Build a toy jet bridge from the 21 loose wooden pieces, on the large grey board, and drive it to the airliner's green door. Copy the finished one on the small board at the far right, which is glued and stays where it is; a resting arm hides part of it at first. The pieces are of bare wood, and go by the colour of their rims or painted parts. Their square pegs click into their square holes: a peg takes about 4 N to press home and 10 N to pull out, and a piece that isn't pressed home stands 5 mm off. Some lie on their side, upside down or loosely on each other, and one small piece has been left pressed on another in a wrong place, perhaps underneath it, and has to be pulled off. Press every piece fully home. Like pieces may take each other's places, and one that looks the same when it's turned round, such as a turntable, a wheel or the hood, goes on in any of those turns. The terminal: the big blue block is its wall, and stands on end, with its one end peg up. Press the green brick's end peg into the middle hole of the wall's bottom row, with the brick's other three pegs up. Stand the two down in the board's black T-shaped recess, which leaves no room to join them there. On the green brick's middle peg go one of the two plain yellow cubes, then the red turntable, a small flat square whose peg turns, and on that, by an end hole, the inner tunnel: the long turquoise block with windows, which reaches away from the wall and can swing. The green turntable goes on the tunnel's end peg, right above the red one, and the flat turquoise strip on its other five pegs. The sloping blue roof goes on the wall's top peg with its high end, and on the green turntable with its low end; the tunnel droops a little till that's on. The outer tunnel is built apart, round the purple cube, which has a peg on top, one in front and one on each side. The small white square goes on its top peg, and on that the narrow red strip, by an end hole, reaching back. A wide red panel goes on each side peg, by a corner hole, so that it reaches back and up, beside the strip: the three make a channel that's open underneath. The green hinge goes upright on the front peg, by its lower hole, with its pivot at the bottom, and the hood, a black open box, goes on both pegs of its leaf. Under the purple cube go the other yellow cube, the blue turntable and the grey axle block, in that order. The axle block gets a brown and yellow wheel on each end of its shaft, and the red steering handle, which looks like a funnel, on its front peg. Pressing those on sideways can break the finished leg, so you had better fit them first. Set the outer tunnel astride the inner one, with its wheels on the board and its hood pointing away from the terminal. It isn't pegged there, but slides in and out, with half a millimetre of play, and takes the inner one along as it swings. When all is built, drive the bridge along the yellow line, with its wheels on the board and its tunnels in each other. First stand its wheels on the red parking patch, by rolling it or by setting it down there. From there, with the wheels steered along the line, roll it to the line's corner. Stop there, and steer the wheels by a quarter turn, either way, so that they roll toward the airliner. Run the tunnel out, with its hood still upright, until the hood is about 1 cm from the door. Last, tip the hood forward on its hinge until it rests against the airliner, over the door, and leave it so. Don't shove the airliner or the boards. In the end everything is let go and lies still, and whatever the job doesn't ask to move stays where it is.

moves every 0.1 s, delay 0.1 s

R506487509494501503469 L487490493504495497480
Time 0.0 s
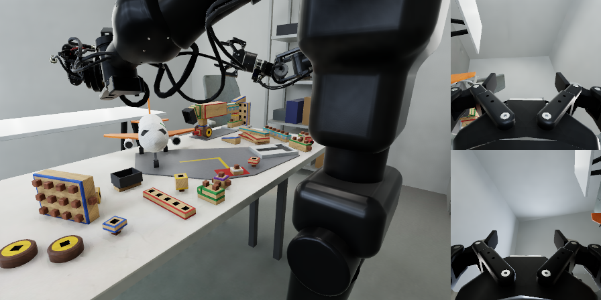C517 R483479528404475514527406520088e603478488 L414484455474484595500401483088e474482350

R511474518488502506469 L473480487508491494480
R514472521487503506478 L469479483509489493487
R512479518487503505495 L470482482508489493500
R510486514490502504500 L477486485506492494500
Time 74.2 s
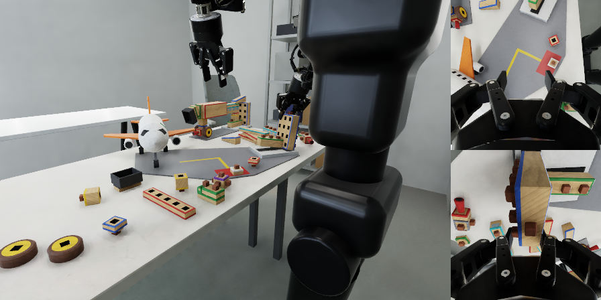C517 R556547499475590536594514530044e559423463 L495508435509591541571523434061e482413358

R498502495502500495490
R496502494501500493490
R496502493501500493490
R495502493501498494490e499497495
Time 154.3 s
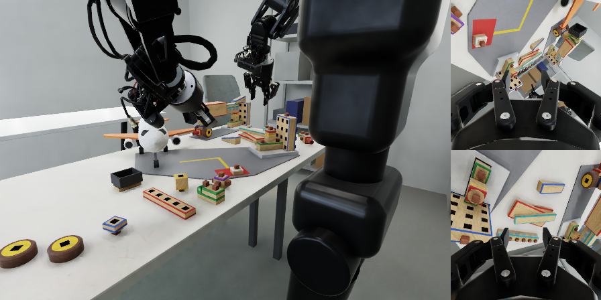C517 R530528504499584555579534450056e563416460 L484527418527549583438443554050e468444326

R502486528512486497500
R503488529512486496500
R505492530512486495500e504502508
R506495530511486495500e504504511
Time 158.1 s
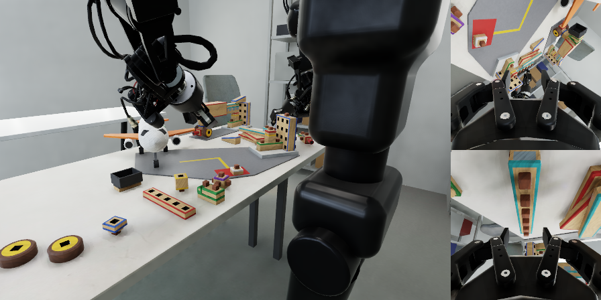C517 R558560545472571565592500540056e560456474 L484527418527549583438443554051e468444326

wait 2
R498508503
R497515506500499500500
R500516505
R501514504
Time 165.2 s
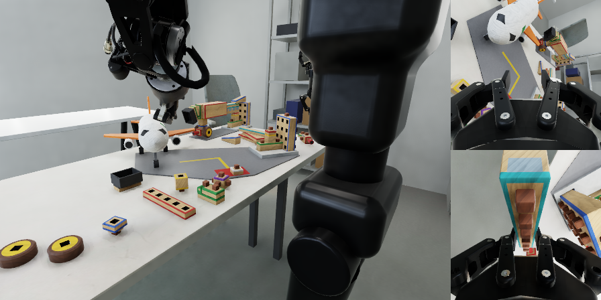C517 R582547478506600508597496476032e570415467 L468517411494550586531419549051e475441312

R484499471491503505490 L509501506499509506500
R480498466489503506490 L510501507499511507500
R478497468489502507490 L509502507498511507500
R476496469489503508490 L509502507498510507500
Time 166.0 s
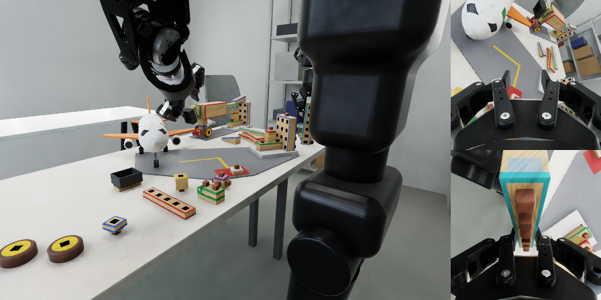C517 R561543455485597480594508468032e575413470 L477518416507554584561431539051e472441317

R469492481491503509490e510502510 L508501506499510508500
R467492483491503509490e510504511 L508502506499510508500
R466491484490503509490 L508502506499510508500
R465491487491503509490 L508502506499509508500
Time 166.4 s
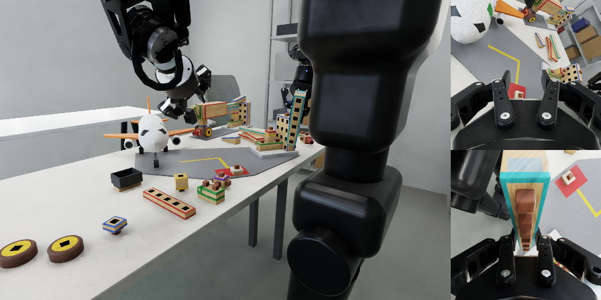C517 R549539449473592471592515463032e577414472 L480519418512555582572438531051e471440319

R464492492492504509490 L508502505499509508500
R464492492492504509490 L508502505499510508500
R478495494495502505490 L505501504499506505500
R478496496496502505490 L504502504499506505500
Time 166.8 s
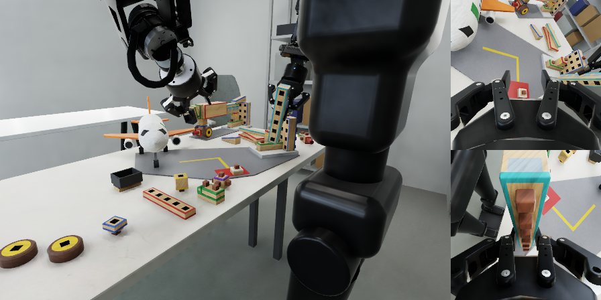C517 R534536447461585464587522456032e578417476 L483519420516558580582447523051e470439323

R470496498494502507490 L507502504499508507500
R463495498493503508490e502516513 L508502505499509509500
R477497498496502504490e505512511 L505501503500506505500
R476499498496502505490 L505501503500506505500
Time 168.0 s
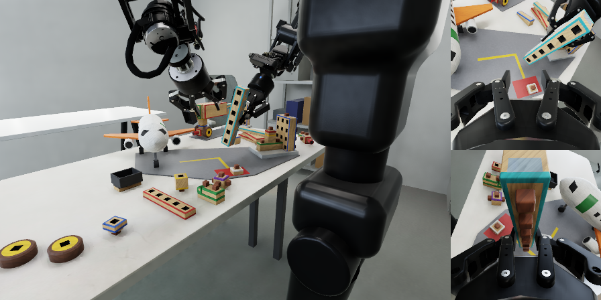C517 R500538445441567455577531445032e572439482 L490521424521564574596474496051e469438330

R479514480495498503490e490530500 L505502505500509509500
R478516476494498502490e490533499 L506501505500508509500
R489510485496499501490 L507502506500510510500
R497502493 L508502507500513513500
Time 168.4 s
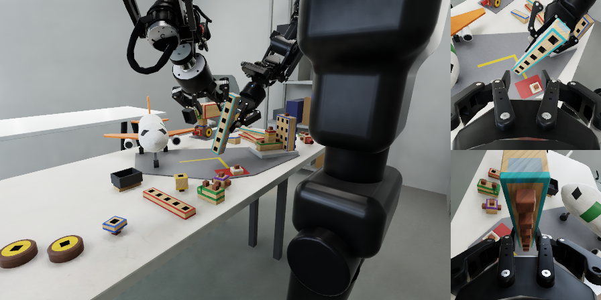C517 R494542439440564451578530445032e569445482 L493522426521566572598486485051e468437333

R500499496 L508502508501513514500
R500499496 L508502508501513514500
R500499497 L508502508501513513500
R500499497e505504504 L508501509501514514500
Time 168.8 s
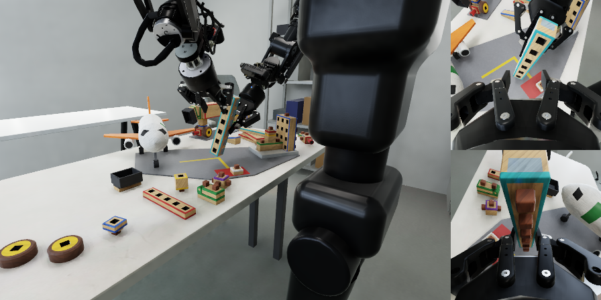C517 R494542439440563451577531445032e569446482 L496523428520569569594506467051e468435339

R500499497e505504504 L507502509501513514500
L507501509502513514500
L507503508501510509500
L506504507501506505500
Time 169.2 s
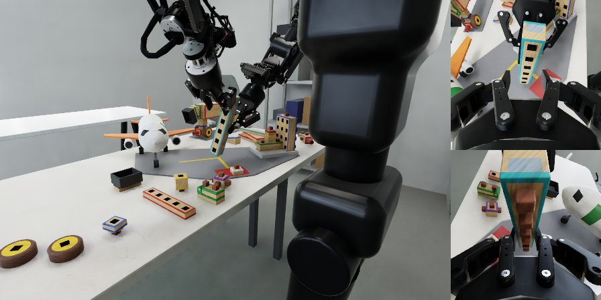C517 R494542438440563451577530445032e570447483 L499524432519571568584524452051e469434345

L503505506501504504500
L503505505500503503500
L504505506500503503500
L503504505500503503500
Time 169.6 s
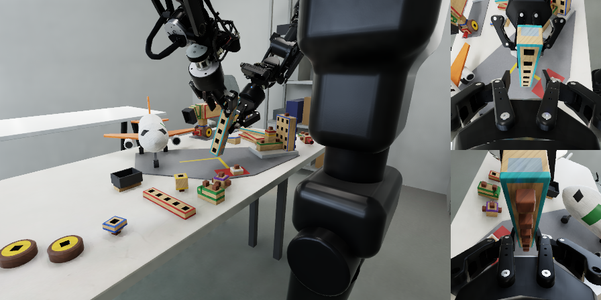C517 R494542438440563451578530445032e570447483 L499526434518572567581528449051e469434348

L502503503
Re504503503 L501502501
Re504503503
hold
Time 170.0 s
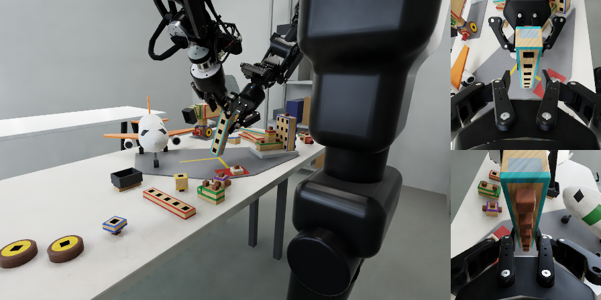C517 R494542438440563451578530445032e571448483 L500527434518572567580529448051e469435350

hold
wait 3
L502506505
L504511510
L505511509
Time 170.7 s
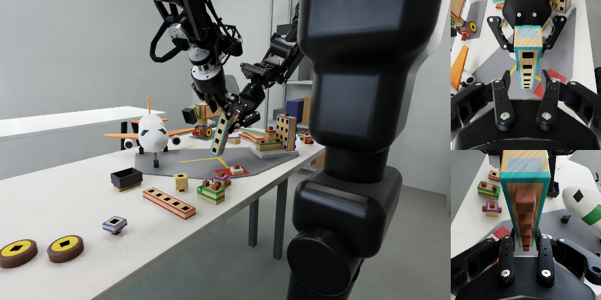C517 R494542438440563451578530445032e571448483 L500529436518572567580529448051e469436351

L504509507
L503508507
L502507506
L502506505500500500500
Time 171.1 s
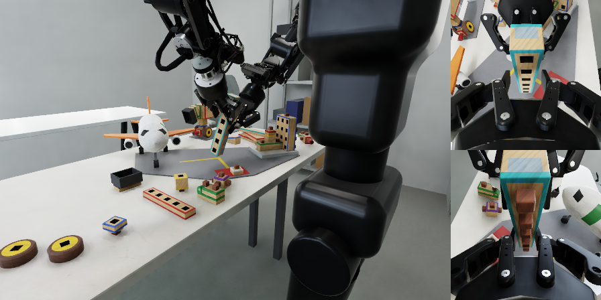C517 R494542438440563451578530445032e571448483 L502532439518572567580529447051e469439355

L501503503
L502503503
L501505504
L502505505
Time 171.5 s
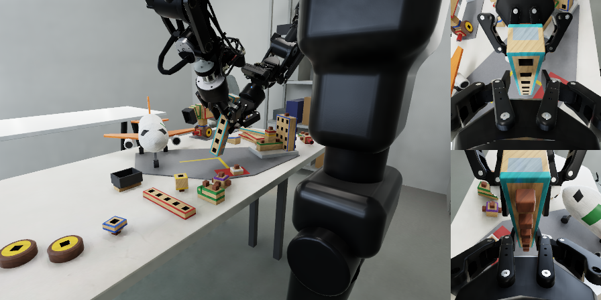C517 R494542438440563451578530445032e571448483 L502534440518572567580529447051e469440357

L501503503500499500460
L501501501500499500460
L500500500500500500460
L500500500500500500468
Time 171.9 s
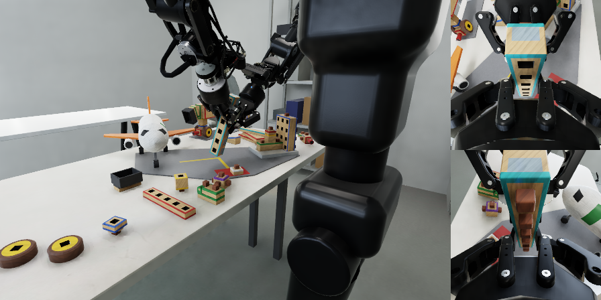C517 R494542438440563451578530445032e571448483 L502535441517572567580529448032e469441358

L500500500500500500468
L501500500500500500468
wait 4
R499500500500501500520
R499499501500501500520
R499499501500500500518 L491492491500500499490
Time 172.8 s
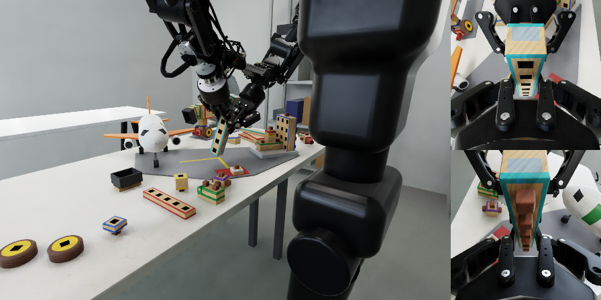C517 R494542438440563451577530444048e571448484 L503534440518572567580529447032e469440356

L482484482501500497490
L482487487
R508488510499502500500 L479484486501498497490
R517476519499503500500 L476477480502498493490
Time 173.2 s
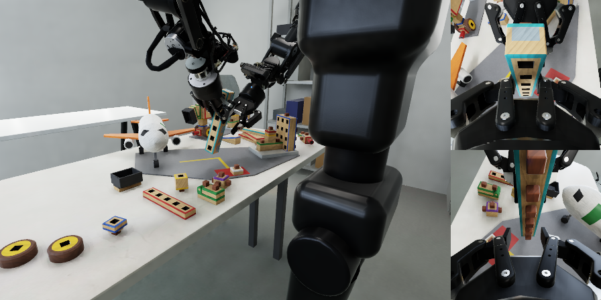C517 R495540439440563450577530444050e573447484 L499530435522571567581525447032e468438349

R507476520495508499494 L470475485505496490490
R493481515490513499494 L474478493506496488490
R485484511488515499500e513506507 L491494509505497491490
R485487511488515499500 L505507522505498494490
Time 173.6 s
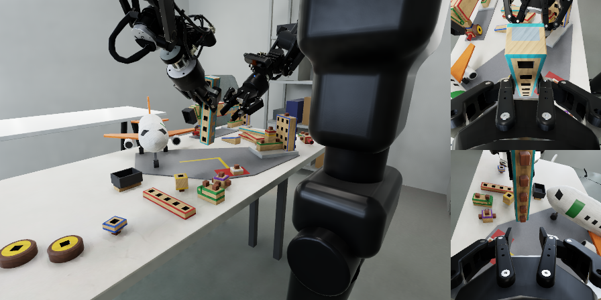C517 R494531446433558454567521429046e579443487 L490521432528562573586517452032e468437342

R484488511487515500500 L512508516502501496490
R485489512488515499500 L505504504
R486489513488514499500
R486488514488514499500
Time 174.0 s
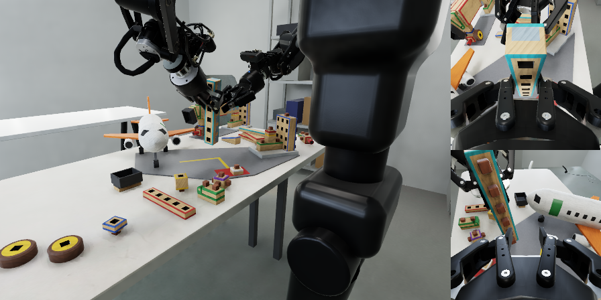C517 R486525451424550459550507414045e583446489 L493523436531560574586514452032e467440345

R487490516487514499500
R487489516487514500500
R488490518487514500500
R489490519487514500500
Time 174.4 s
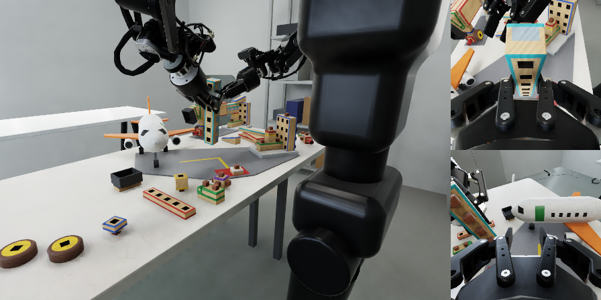C517 R481520458416543466532489406045e585448490 L493523436531560574586514452032e467440345

R490491520487514499500
R490492520487514499500
R491491521487514500500
R492492522487514500500
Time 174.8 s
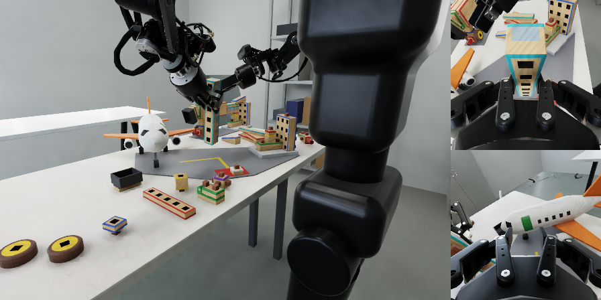C517 R476515468410536477511468406045e588451491 L493523436531560574586514452032e467440345

R493493523487514500500
R494493523487514501500
R495494524487514501500
R496495525487513501500
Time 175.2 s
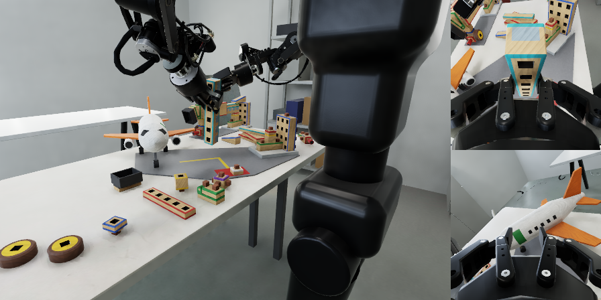C517 R474512477406532488495452412045e590454492 L493523436531560574586514452032e467440345

R497495526487513501500
R498496526486513501500
R499497526486514501500
R500498526486514501500
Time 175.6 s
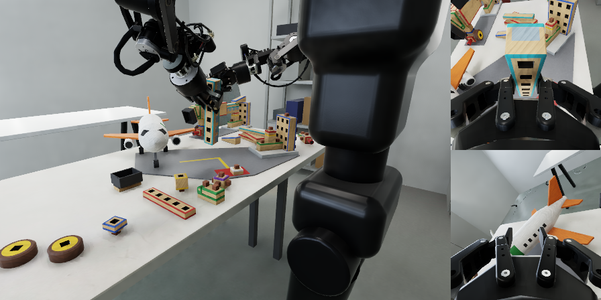C517 R473510488404529500480436426045e592456492 L493523436531560574586514452032e467440345

R501498526486513501500
R502498526487513501500
R503499525488512501500
R503500520490510502500
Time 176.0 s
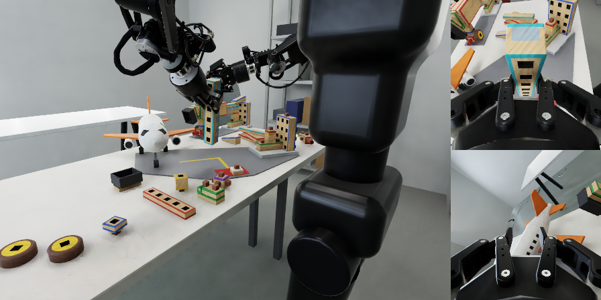C517 R474509499405528513470421446045e594459493 L493523436531560574586514452032e467440345

R503501517492509501500
R503502510495505500500
R502501507496503501500
R502502508496504501500
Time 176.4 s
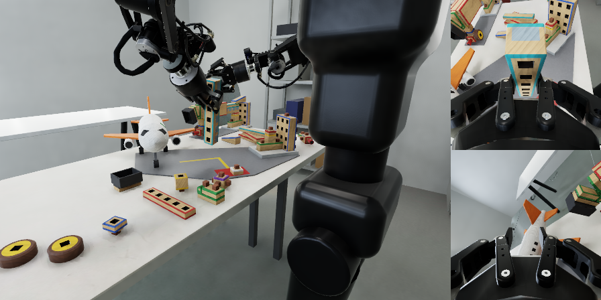C517 R474509503406528518467417454045e595460493 L493523436531560574586514452032e467440345

R503502509496504500500
R502501508496504500500
R502501508496504500500
R502501508496504501500
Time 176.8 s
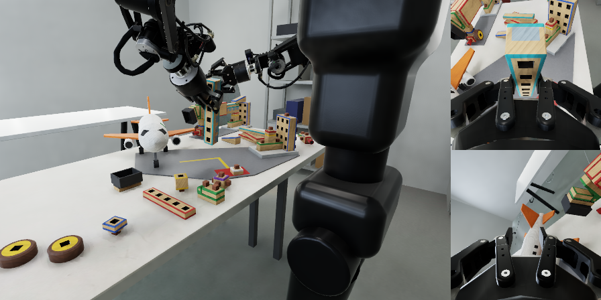C517 R475509506406528521466415461045e596461493 L493523436531560574586514452032e467440345

R502501507497503500500
R502501504
hold
hold
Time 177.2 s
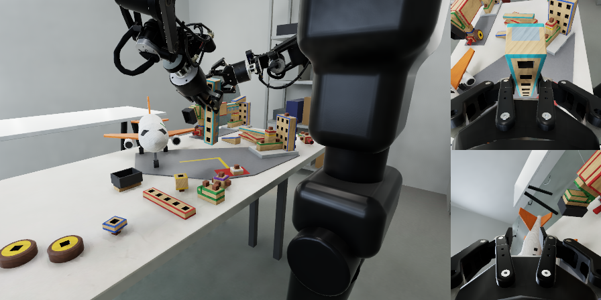C517 R476510508407528523465414464045e597462493 L493523436531560574586514452032e467440345

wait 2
R503502510494506501500
R506503520488511503500
R509505524486513503500
R511505525487514502500
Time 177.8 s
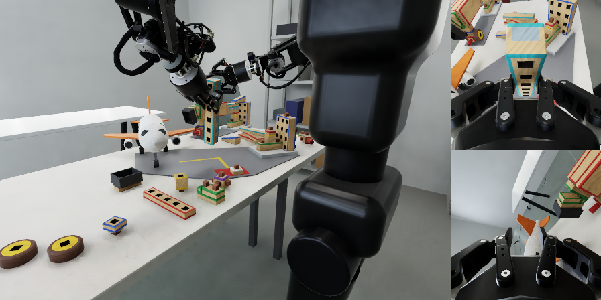C517 R479511516410530532464408484045e598463492 L493523436531560574586514452032e467440345

R512505525487514502500
R512507523486513503500
R513508522486513503500
R514509523487514503500
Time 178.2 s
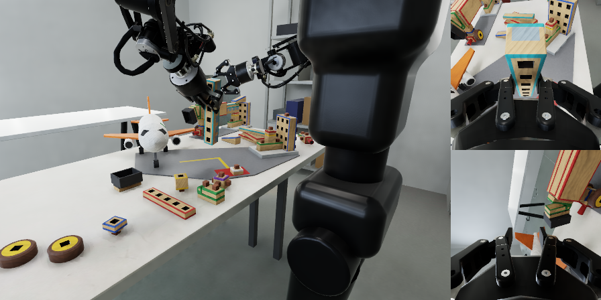C517 R483513524415533541467406507045e600466492 L493523436531560574586514452032e467440345

R514509521487514503500
R515510520487513503500
R515511517487513503500
R516512518487513503500
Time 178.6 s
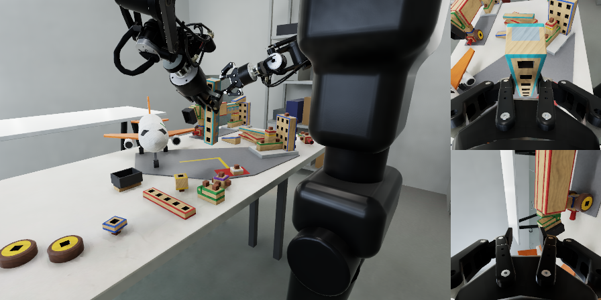C517 R490517533423538551475408530045e602469492 L493523436531560574586514452032e467440345

R516512516487513503500
R517512515487514504500
R516513512486514504500
R517515511486513503500
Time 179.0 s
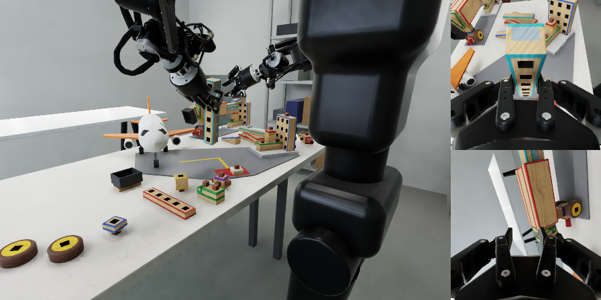C517 R497522539431545557488415552045e604472491 L493523436531560574586514452032e467440345

R517515510487513503500
R518515510487513503500
R517516507487513504500
R518515507487514504500
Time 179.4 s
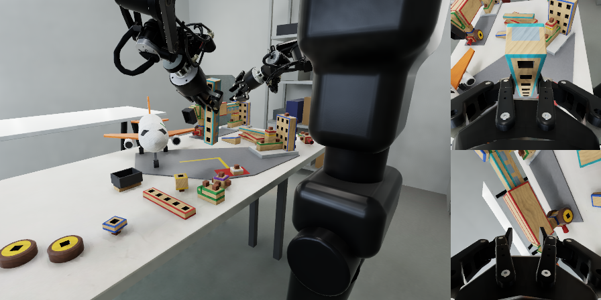C517 R505528543439552560504426568045e605475490 L493523436531560574586514452032e467440345

R518517504486514503500e501501500
R517516504486513503500e501498501
R518514505488513503500
R519514504488514504500
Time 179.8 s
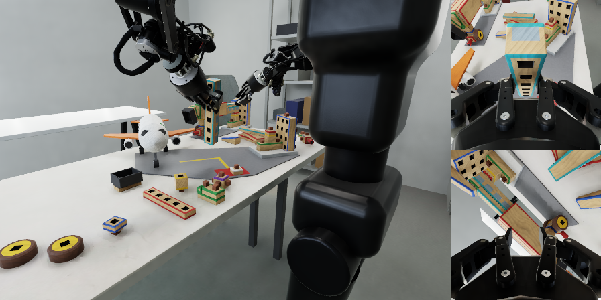C517 R513535544449562560524444579045e606477489 L493523436531560574586514452032e467440345

R518518499487513503500
R516517497486513503500e501498501
R516515497487513503500e501496502
R516513498488513503500
